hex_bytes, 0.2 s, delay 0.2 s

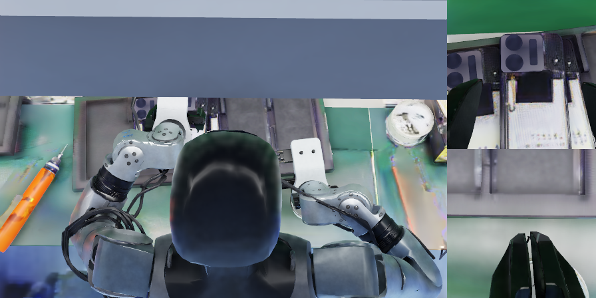R 142 980 302, -4 84 54, 100 -1 9, 2. L -79 926 412, 7 71 70, 100 -1 -10, 66. Camera 1044, 0 94 34, 100 0 0

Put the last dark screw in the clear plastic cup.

78780A78D8627A375FFFF80080080080080080032E
